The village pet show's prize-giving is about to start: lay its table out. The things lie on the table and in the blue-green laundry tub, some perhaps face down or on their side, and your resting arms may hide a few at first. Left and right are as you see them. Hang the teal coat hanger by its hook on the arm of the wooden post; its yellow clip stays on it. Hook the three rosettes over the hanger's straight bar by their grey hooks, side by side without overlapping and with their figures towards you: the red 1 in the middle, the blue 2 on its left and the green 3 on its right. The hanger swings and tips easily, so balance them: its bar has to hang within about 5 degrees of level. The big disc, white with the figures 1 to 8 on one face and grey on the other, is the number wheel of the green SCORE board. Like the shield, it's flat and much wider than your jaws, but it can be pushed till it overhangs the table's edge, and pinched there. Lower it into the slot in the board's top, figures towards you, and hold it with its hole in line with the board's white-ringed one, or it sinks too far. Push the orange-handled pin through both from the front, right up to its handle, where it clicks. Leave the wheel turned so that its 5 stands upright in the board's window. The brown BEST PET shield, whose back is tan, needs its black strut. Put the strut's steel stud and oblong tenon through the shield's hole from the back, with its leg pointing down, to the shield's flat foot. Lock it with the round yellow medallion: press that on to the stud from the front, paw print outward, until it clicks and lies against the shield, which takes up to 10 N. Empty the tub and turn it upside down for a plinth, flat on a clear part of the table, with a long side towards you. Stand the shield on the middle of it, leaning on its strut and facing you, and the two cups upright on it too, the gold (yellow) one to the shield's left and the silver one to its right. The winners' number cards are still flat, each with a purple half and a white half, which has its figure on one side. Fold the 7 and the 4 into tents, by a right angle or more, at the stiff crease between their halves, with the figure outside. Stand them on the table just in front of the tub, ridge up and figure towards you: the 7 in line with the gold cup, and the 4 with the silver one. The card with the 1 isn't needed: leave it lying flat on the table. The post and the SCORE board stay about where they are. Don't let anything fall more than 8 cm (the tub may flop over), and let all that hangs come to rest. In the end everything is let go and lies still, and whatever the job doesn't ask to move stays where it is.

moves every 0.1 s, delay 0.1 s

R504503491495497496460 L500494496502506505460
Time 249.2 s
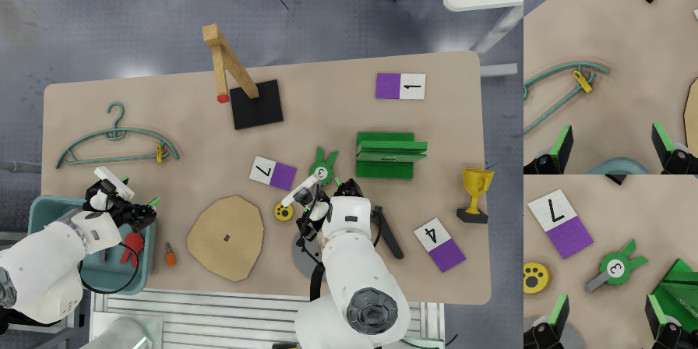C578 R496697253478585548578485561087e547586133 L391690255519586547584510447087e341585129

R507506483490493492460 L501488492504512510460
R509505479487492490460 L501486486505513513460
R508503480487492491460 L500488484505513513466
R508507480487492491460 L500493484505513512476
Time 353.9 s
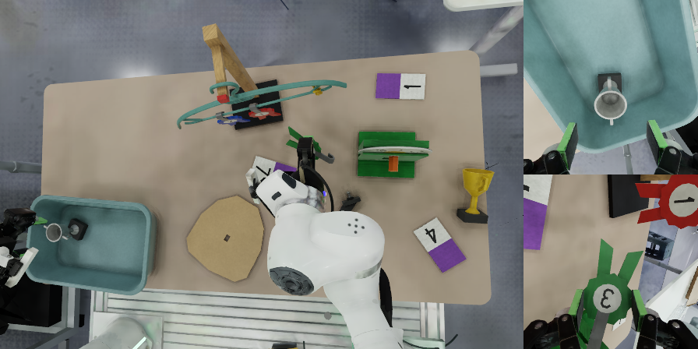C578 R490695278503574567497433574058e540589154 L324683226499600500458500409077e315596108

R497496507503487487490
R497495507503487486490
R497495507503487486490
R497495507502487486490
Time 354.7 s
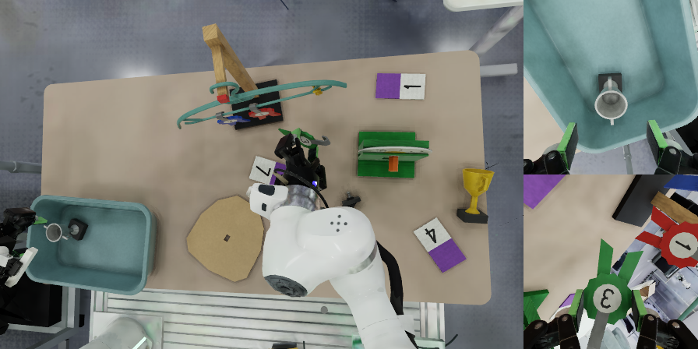C578 R488690283503566575440441555058e538589155 L324683226500600500458500409077e315596108

R497495507502488485490
R497494507503488485490
R496495507503488485490
R496495507503489485490
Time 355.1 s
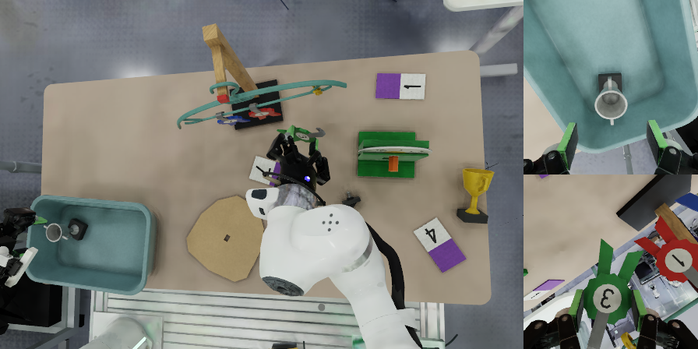C578 R487688285504562578420455540058e538589156 L324683226500600500458500409077e315596108

R496495507502489484490
R496495506502489484490
R497495506502489484490
R497495507503490484490
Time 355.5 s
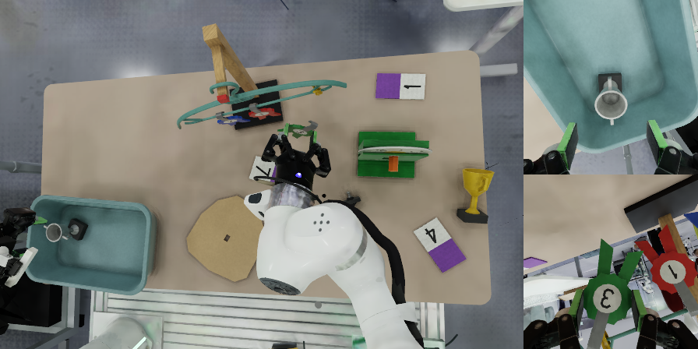C578 R486686287505558581406475524058e537590157 L324683226500600500458500409077e315596108

R496495507503490484490
R496495507502490484490
R497495507502490484490
R497495507502490484490
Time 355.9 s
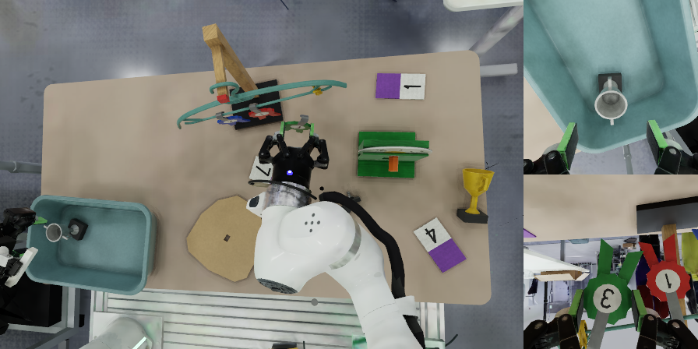C578 R485684290506554584400498508058e536590157 L324683226500600500458500409077e315596108

R496495506502490484490
R496495506502491484490
R497495506502492484490
R497498504501495490490
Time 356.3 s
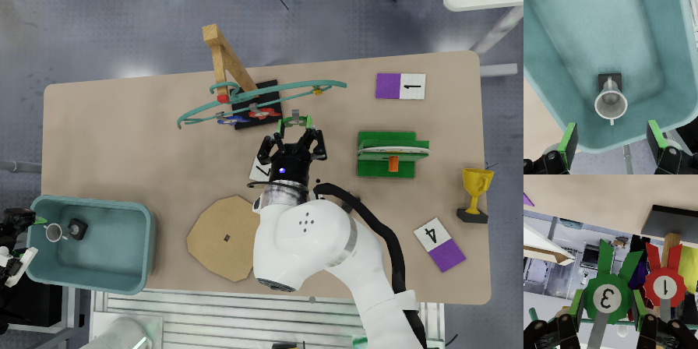C578 R484681292506550587403522494058e535590158 L324683226500600500458500409077e315596108

R497497505501495490490
R497496506502492486490
R498497505502495490490
R498500502501498497490
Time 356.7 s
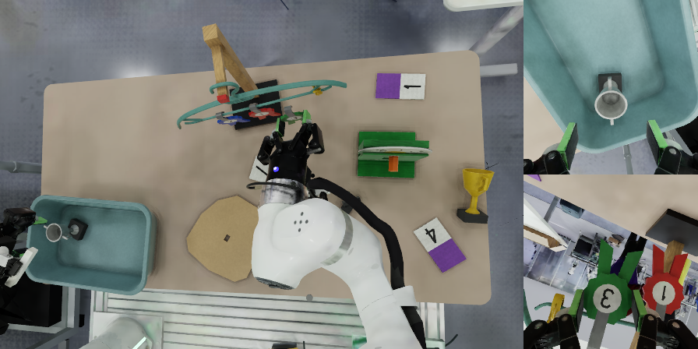C578 R483680293506547588408537487058e535591158 L324683226500600500458500409077e315596108

hold
hold
hold
hold
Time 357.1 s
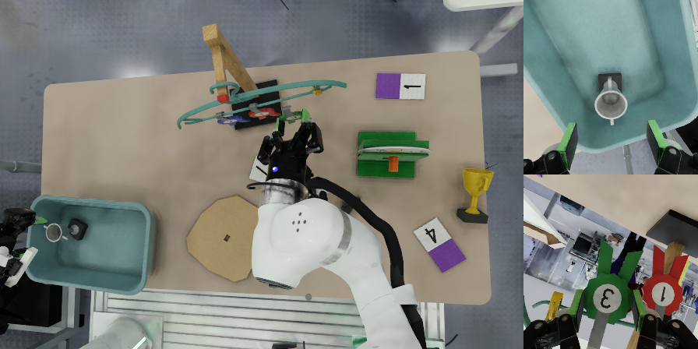C578 R483680294506546589409539486058e534591159 L324683226500600500458500409077e315596108

R499499508499500499490 L500514500501500500493
R499499514 L500526500501500500493
R500499514499500499490 L500528501501499500494
R499500511 L500520502
R499500508 L499514502
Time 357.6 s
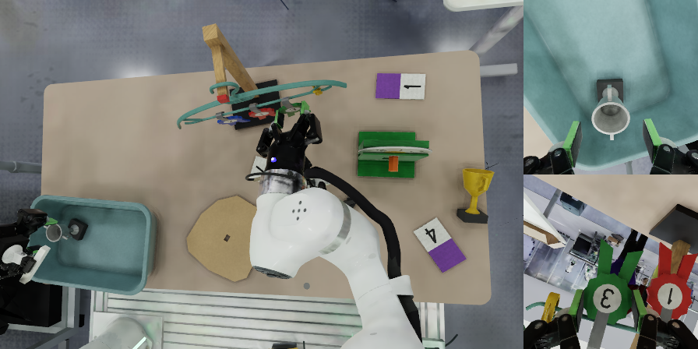C578 R483680298507546588410540486058e533592162 L324691226500600500459500409070e316595110

R499500509 L500516500
R500501506 L500511501
R501504503 L500507501
R501507501 L500507501
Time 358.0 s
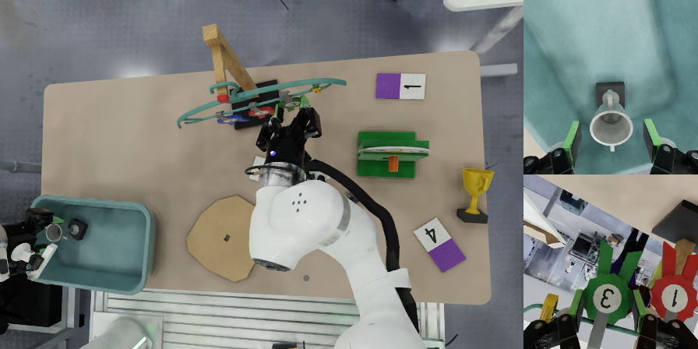C578 R482680301507546588410541486058e532593163 L324696226500600500459500409070e316594112

R501508501 L500508501
R501506501 L501505501
R501505500
R501507500
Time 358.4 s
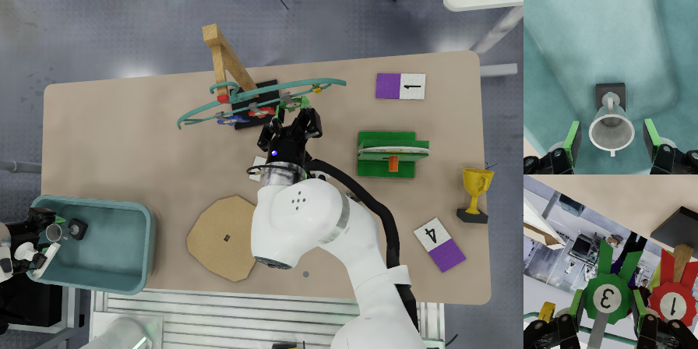C578 R482683301507547588410540485058e531594164 L324698226500600500459500409070e316593113

R502507500
R501503500
hold
hold
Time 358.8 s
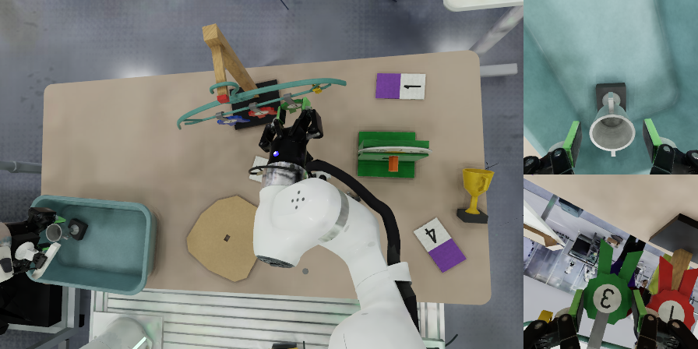C578 R483685301507547588410540485058e530594165 L324698226500600500459500409070e316593113

hold
hold
hold
hold
R500500500501500499521 L500500500500500499460
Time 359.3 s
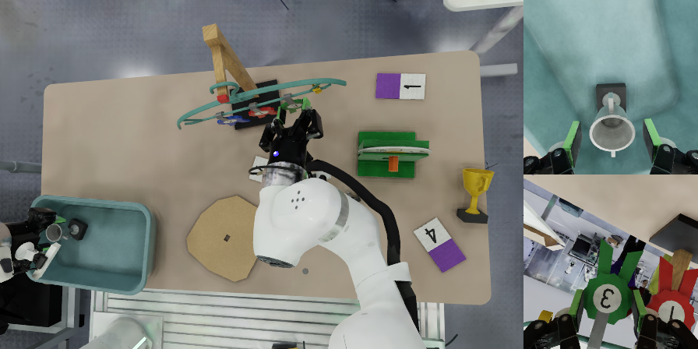C578 R483685301507547588410540485058e530594165 L324698226500600501459500409070e316594113

R500499500501500499521 L500500500500500499460
R500500500500500500521 L500500500500500500460
R500500500499500500514 L500500500500500500460
L500500500500500500460
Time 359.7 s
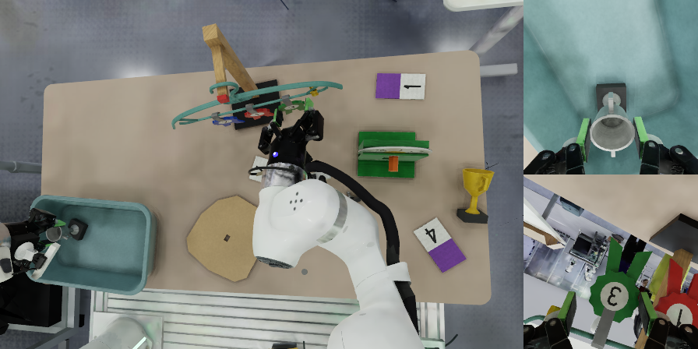C578 R483685301507546589410541486074e530594165 L324698226500600501459501409050e316594112

L499500500500500500460
L499500500500500500460
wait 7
R499494489
R498488478
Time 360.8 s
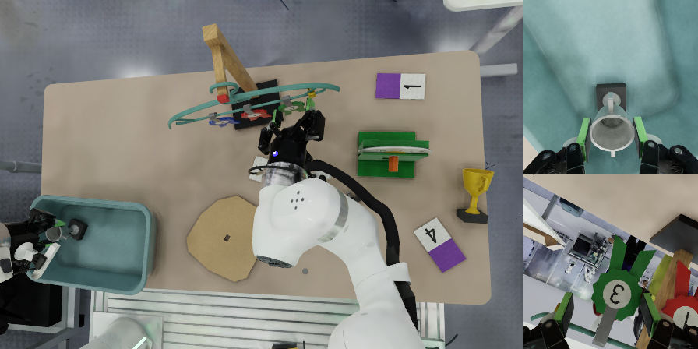C578 R483684301507547588410541485079e531593164 L324698226500600501459501409049e316594112

R498484469 L501490500
R499485470 L501480500
R494497480498504507500 L500472499
R489504487496508514500 L499472498
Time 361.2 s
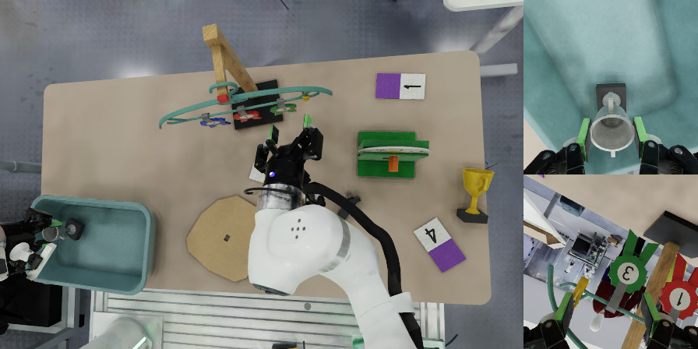C578 R482679291507547588410541485079e535590157 L324695227500600501459501409049e316594112

R487508492495508513500 L500471504
R488506493496507510500 L502467510
R490504494497506510500 L502464513
R494503497498504506500 L501478507
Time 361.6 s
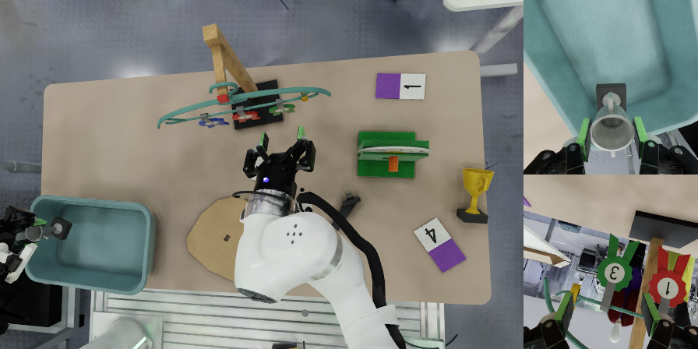C578 R477681286507554584402521494079e535590155 L324681229500600502459501409049e315595110

R494503497498504506500 L501483513499502500490
R492504495497506508500 L502483521
R489505493496506510500 L502475531499502500490
R493504496498504506500 L501484518
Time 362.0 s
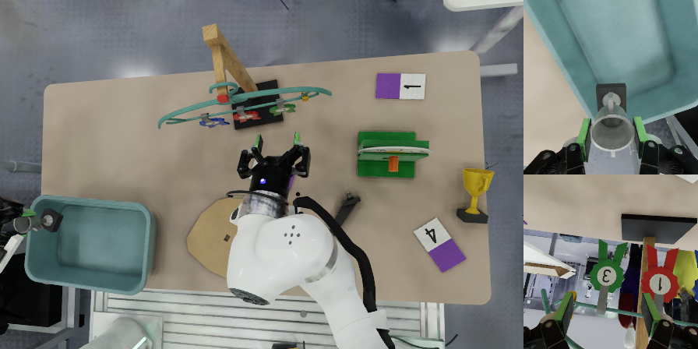C578 R474682284506558581400510501079e535590155 L325673236500600501457501410049e316593115

R494504497498504505500 L501492519
R492505495497506508500 L501496526500501499490
R489505493496508509500 L502493538500502500490
R493503497498505505500 L502495525
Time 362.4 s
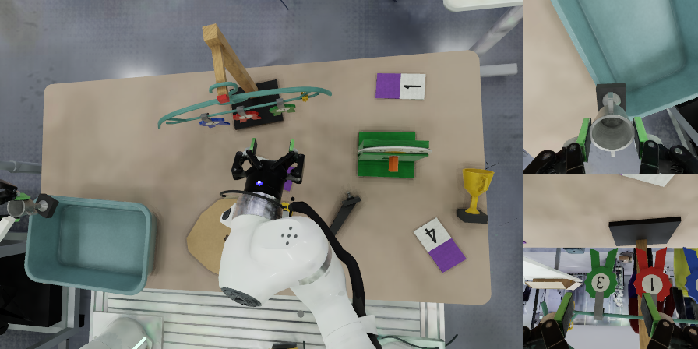C578 R471684281506562578400499508079e534590155 L325669246500600501455501411049e320590125

R494503497498505505500 L501502521500501500490
R492505495497506508500 L499508524500502499490
R490505493496507509500 L501512536
R493503496498505505500 L504507525
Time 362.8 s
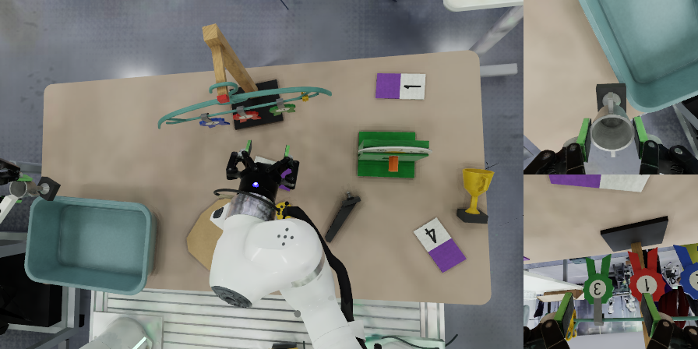C578 R468685279506566575402489517079e533590155 L325671257500600501453501412049e325587136

R494503497498505505500 L502511518500501500490
R492504495497507507500 L499517516500502499490
R489506493496508509500 L500527525500502500490
R493504496497505505500 L504518519
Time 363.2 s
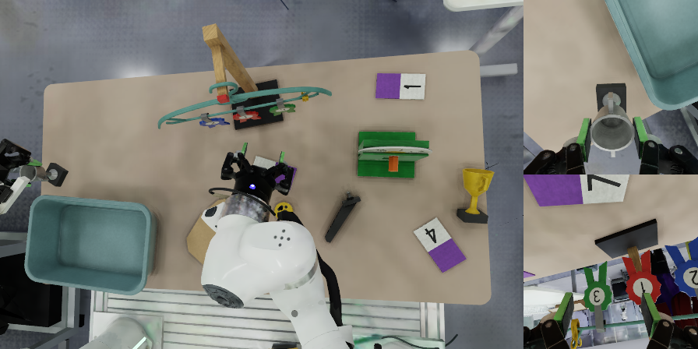C578 R465686277505570571406480526079e533590155 L325678265500600500451500413049e332587147

R494504497497505504500 L502517511
R493504495497508507500 L498522505501501498490
R489505493496509508500 L498535509
R493504496498505504500 L502525509
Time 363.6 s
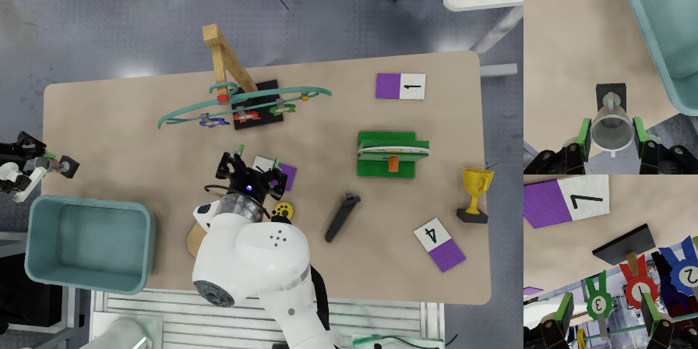C578 R462688274505574567411473536079e532590156 L326688270500600500450500413049e339587155

R492504495497508506500 L502513505
R489506492495512510500 L500507500
R484507488493514511500 L499515498
R485507490494514511500 L500519500
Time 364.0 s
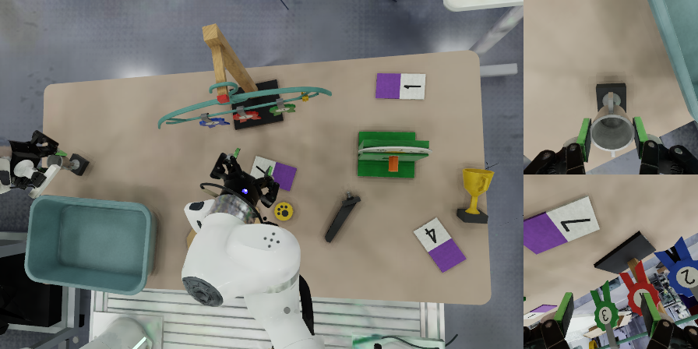C578 R459689272504578563419466547079e530591156 L326694272500600500450500413049e343588160

R486507490494514510500 L501510501
R485508489494514510500
R484507489494515509500
R485507490494516509500
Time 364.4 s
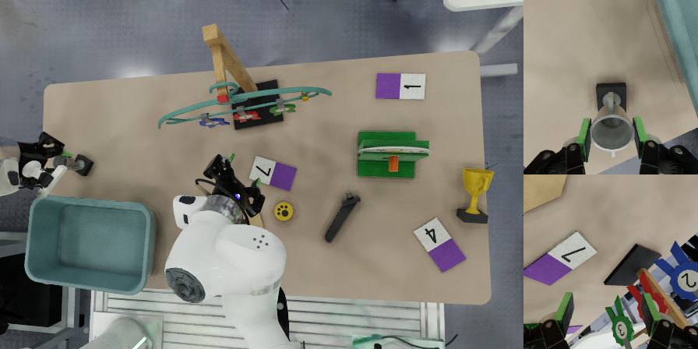C578 R452692267504584554439459568079e528592157 L326699272499600501450500413049e345589162

R486508490493516509500
R485507489493515509500
R485507489494516508500
R485507489494516508500
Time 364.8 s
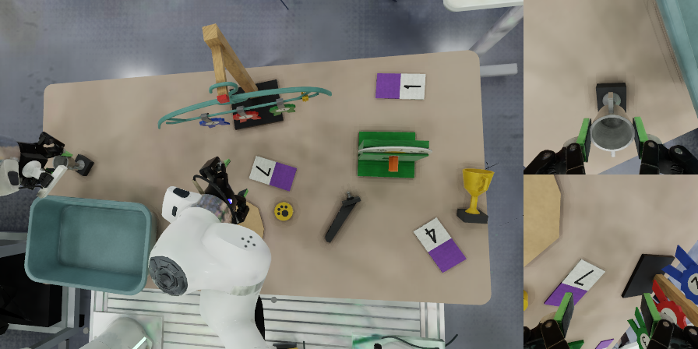C578 R447695262503589545463460584079e525593159 L326699272500600501450500413049e344589162

R485507489493516507500
R485507489493516507500
R485507489493517506500
R484508489493517506500
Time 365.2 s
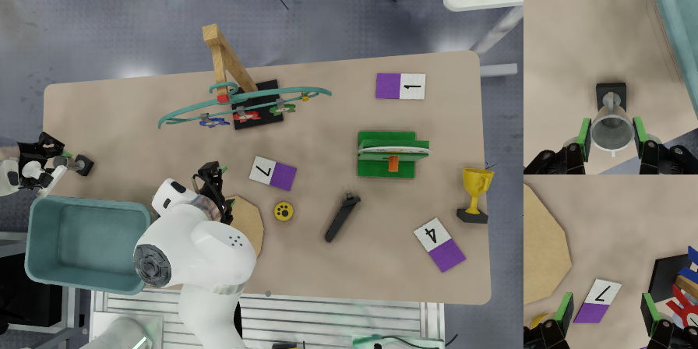C578 R441698257502594535489465593079e521595161 L326699272500600501450500413049e344589161

R485507490493517505500
R485506490494517505500
R485507489493517505500
R485508488493517505500
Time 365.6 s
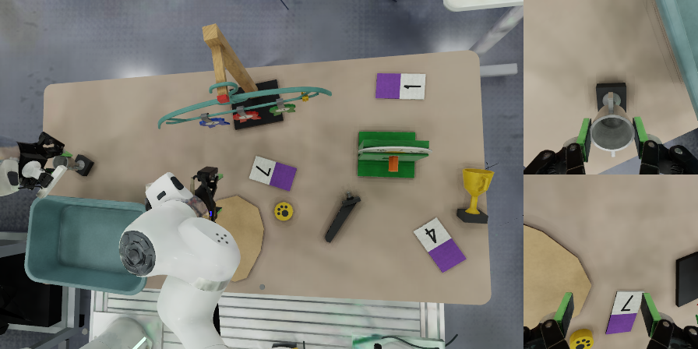C578 R435700253502596527512473596079e518597163 L326699272500600501450500413049e344589161

R486507489493517504500
R485506489493517503500
R485506489493518503500
R485507490493518502500
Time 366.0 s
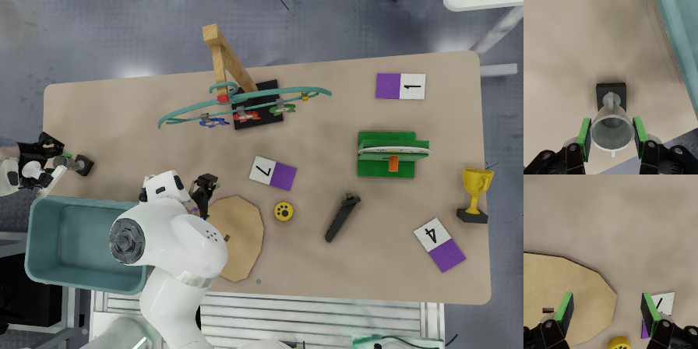C578 R429703248501599515541486590079e514599165 L326699272500600501450500413049e344589161

R491505494496510501500
R492504494496508501500
R492503493496511501500
R491505493495511501500
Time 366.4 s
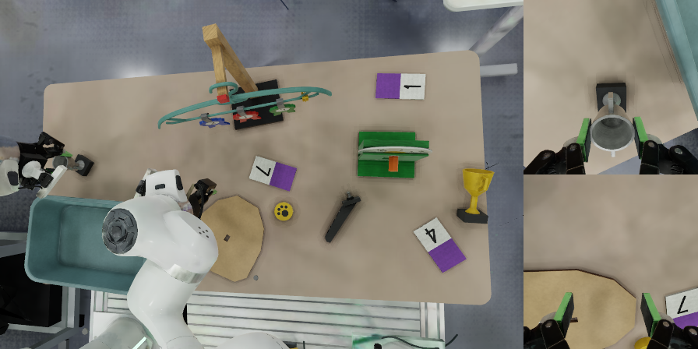C578 R425705245500600508556493582079e511602167 L326699272500600501450500413049e344589161

R493504496497506500500
R497503497498505500500
R497502496498506500500
R494503495497507500500
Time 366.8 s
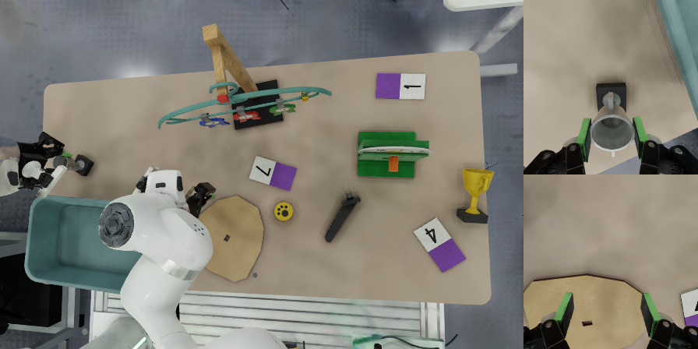C578 R422706243500600504565497576079e510603168 L326699272500600501450500413049e344589161

R493504496497507500500
R494503496497507500500
R496502497498504500500
R499501498
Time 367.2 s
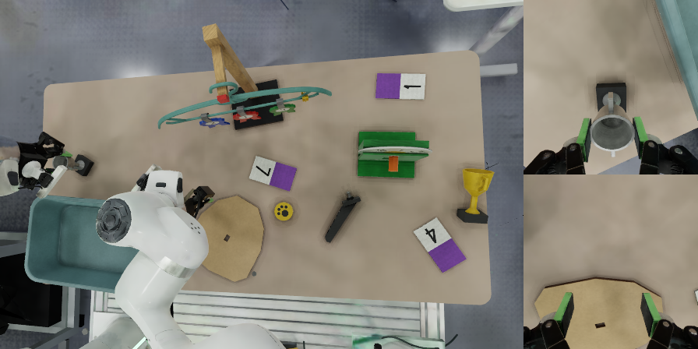C578 R420707241499600501571500570079e508605169 L326699272500600501450500413049e344589161

hold
hold
hold
R498515503499501499491 L500500500499501500522
R495529507500501500491 L500500500499500500522
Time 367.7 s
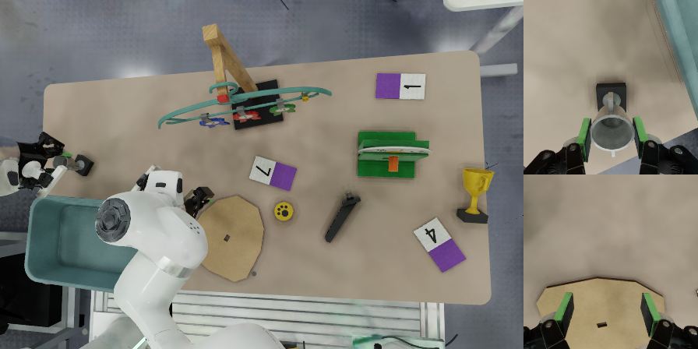C578 R420707241500600500572500570078e507605169 L326699272500600500450500414049e344589161

R493535509500500500494 L500500501500500500522
R496521505 L500501501500500500516
R499505501 L500502500500500500507
R500500500 L500491500
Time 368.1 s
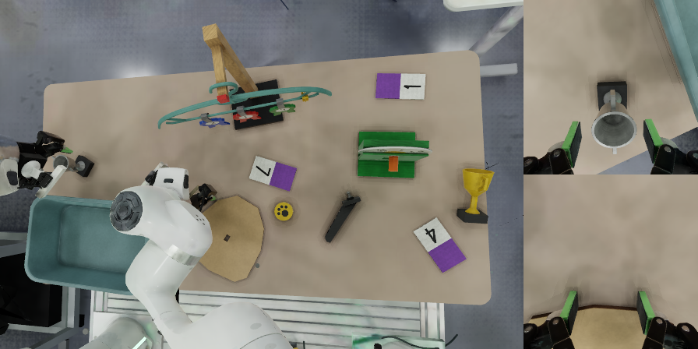C578 R418718243500600500572500569070e504610173 L326698272500600500450500414071e344589161

R501503500 L500481500
R500503500 L500478499
R500501501 L500483498
L500489499
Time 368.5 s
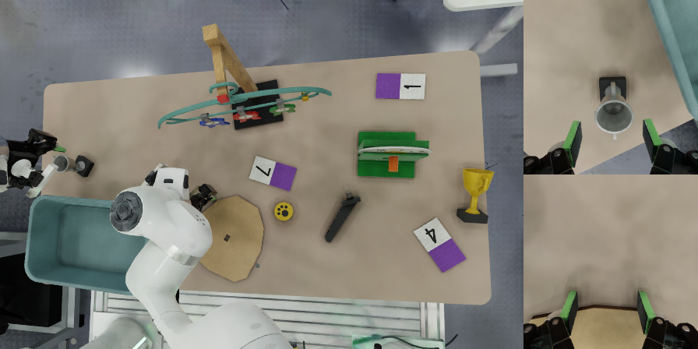C578 R418719243500600500572500569070e504610173 L326692272500600500450500414070e342588159

R500501501 L501489499
L500489499
L500491498
R500501500 L500493499
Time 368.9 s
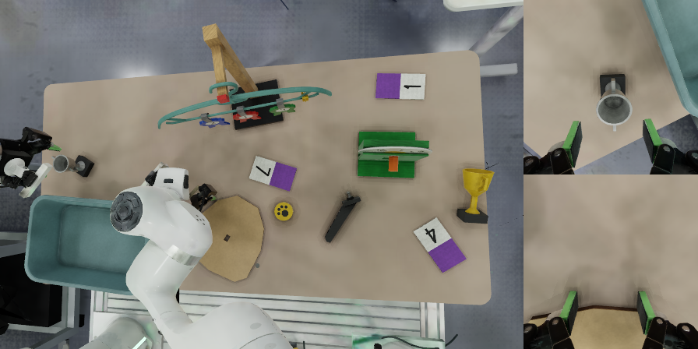C578 R418719243500600500572500570070e504610173 L326688272500600500450500414070e341588158

L500493499
R500501500 L500495499
R500502500 L500498498
R500502500
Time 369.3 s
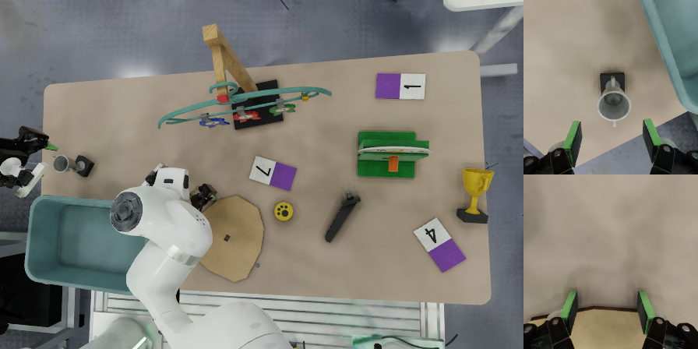C578 R418719243500600500572500569070e504610173 L326686272500600500450500414070e341588157

R500502500
R500503500
R500503500
R500503500
R500503500
R500503500
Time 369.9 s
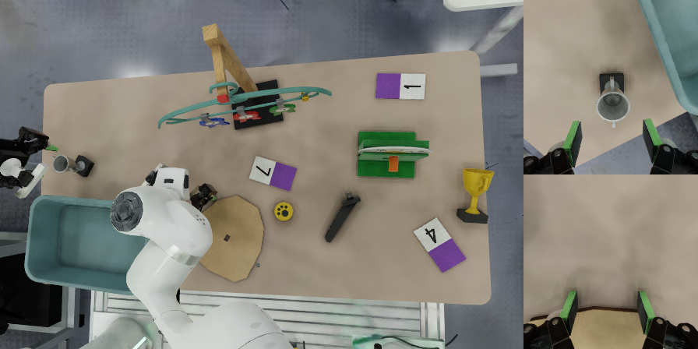C578 R418719243500600500572500569071e504610172 L326686272500600500450500413070e340588157

R500503500
R500503500
R500503500
R500503500
R500503500
R500501500
R500498500
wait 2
R504499493500498500500
R507499486500496500500
R510499478500493500500
R511499477500491500500
R511499477500490500500
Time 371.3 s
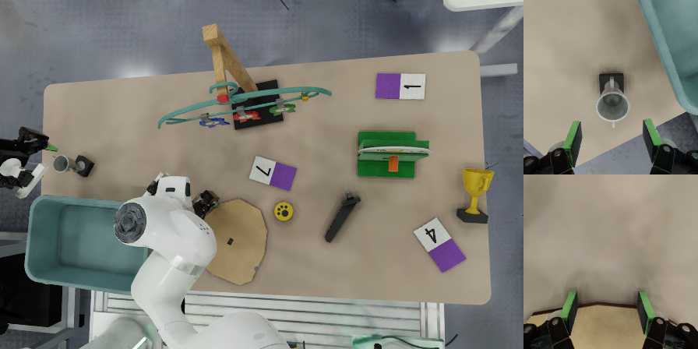C578 R420719237500600500566500575071e506606170 L326686272500600500450500413070e340588157

R512499478500490500500
R513499478500491500500
R514499479500491501500
R515499479500490501500
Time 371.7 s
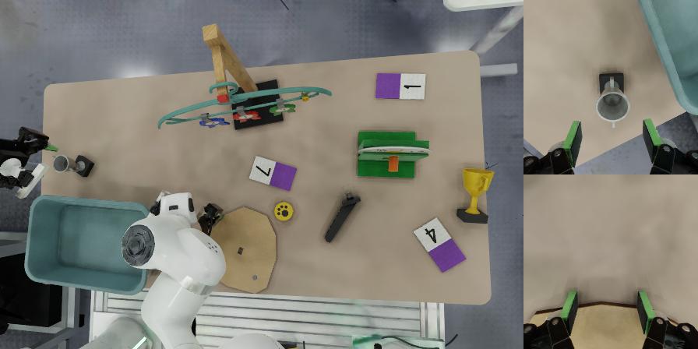C578 R425719228500600500555500583071e511601165 L326686272500600500450500413070e340588157

R515499479500490500500
R515499480500491500500
R515499481500491500500
R518499481500490500500
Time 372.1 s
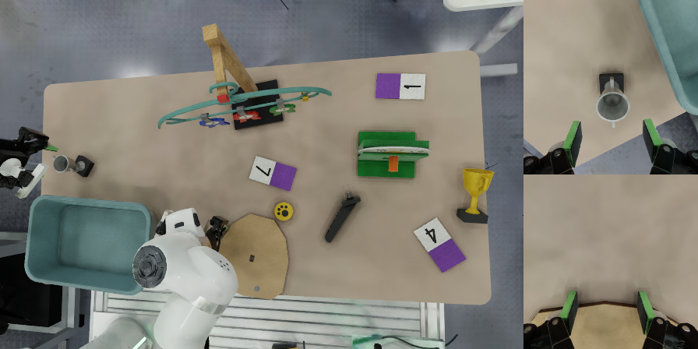C578 R430719220500600500543500590071e516597161 L326686272500600500450500413070e340588157

R518499481500490500500
R518499483500491500500
R519500484500491500500
R521500486500493501500
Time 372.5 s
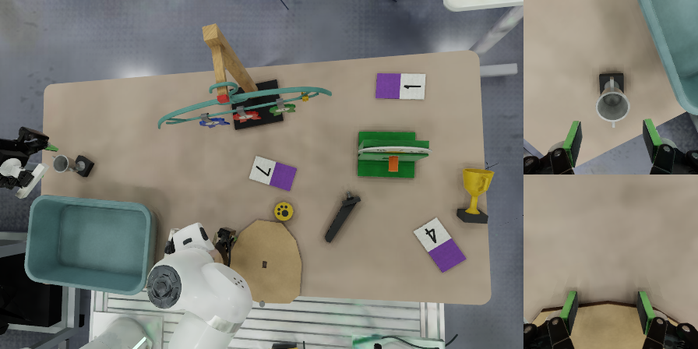C578 R436719214500600500531500595071e521594156 L326686272500600500450500413070e340588157

R522499487500496501500
R524499489
R522499491
R514499494
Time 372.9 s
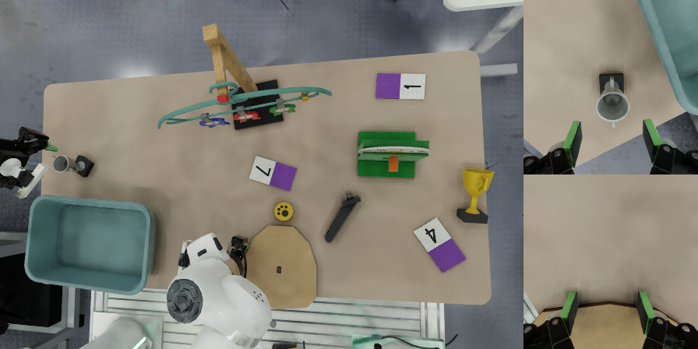C578 R446719208500600500524500597071e527590151 L326686272500600500450500413070e340588157

R512499495
R511499495
R514499495
R511499496
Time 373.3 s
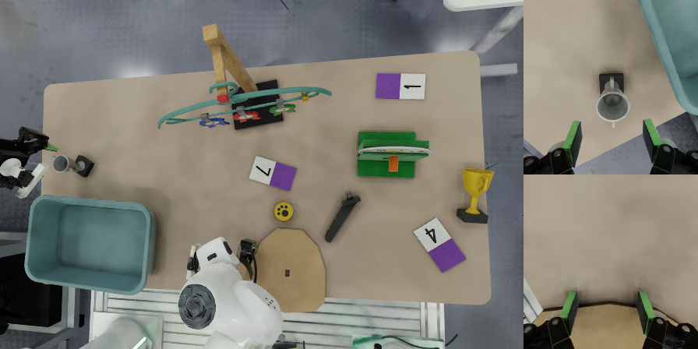C578 R451719207500600500524500597071e530589148 L326686272500600500450500413070e340588157

R506499498
R502500499
R499493500
R497486500
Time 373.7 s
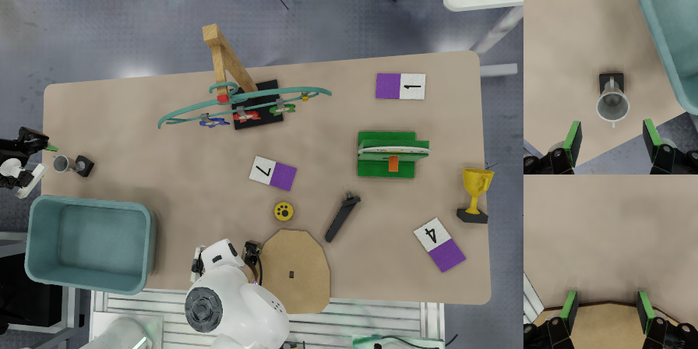C578 R453718206500600501524500597071e532588147 L326686272500600500450500413070e340588157

R498487500
R499494498
R501501498
R500501499
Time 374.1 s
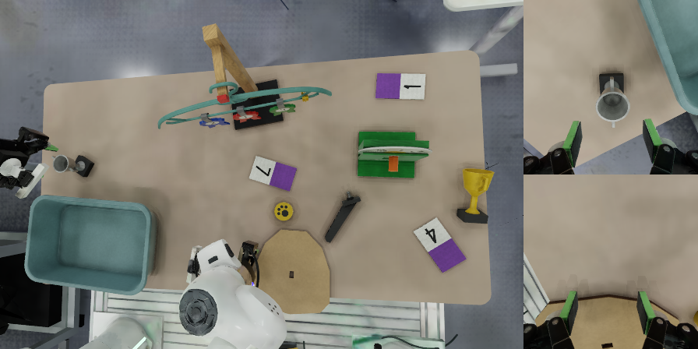C578 R452715206500600501524500597071e533588145 L326686272500600500450500413070e340588157

hold
hold
R500492500 L511501491499496507479
R500484500 L522502481497492513479
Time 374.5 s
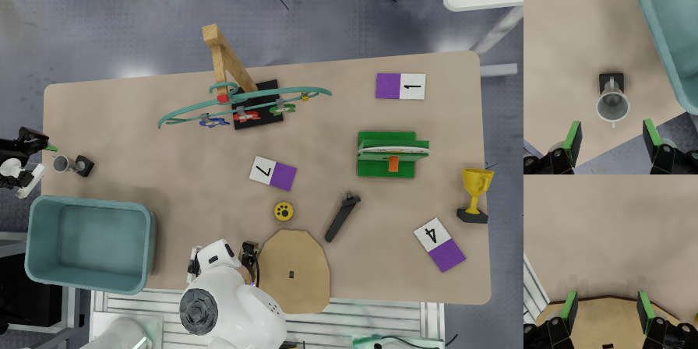C578 R452715206500600500524500597071e533588145 L326686271498600500451499413069e340588157

R501485500 L522501484498494510481
R502493504499507499500 L516502485498493509491
R502501510499515500500 L514503481498491512500
R501501510500511500500 L519502484499494510500
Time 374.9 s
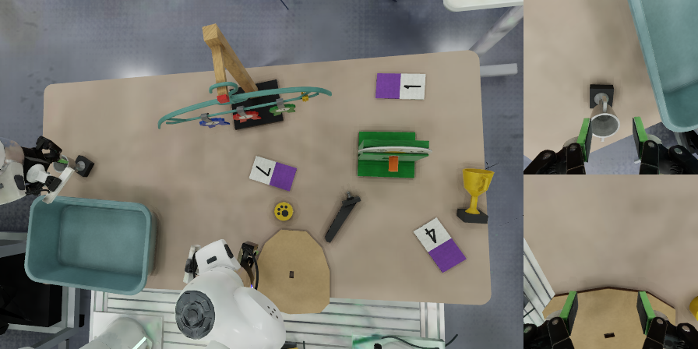C578 R452711207499600500528500596071e535587144 L333687266486599496460490409049e339587154

R500498509500511500500 L521501486499494510500
R501498508500516499500 L515503482499491512500
R501499508500512499500 L518502485499494510500
R502500510500512499500 L521503485500495510500
